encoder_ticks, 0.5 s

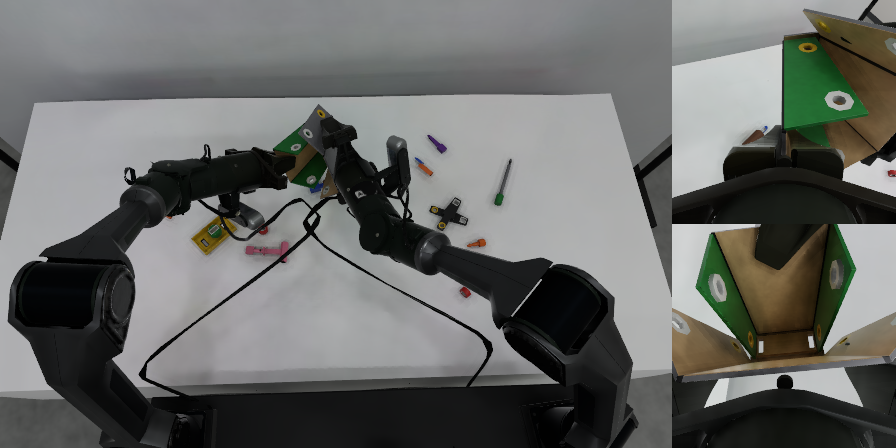R joints 39 121 -76 57 -28 43, 454 50 235, 87 35 -35, 31 16 94, 99. L joints -5 109 -64 -83 40 -89, 439 135 217, 48 -69 -55, -60 -71 38, 3. Camera 20 38 954, 38 2 -93, -1 -100 -2
2496,3430,1187,2700,1729,2543,99,1989,3292,1315,1098,2501,1030,3

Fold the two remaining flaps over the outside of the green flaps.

2517,3431,1189,2680,1752,2516,99,1982,3292,1316,1100,2521,1035,0
